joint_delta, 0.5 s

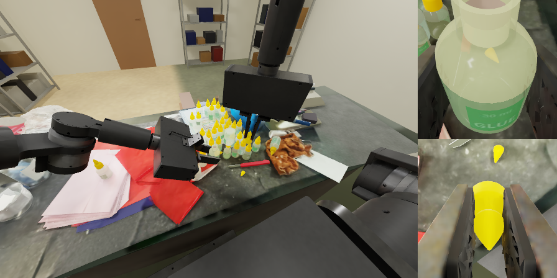R joints 70 86 105 79 -9 82 62, 352 -252 198, 0 0 -100, -75 -67 0, 10. L joints -47 100 48 -88 -52 -39 -74, 369 -149 138, -15 -82 -55, -98 19 0, 30. Torso joints 501. Base. Head -25 45. Camera 142 -32 460, 64 -30 -71, -42 -91 0

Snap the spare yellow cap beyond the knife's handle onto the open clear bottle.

R489504565473481523369494 L500500500500500500500495 E500500
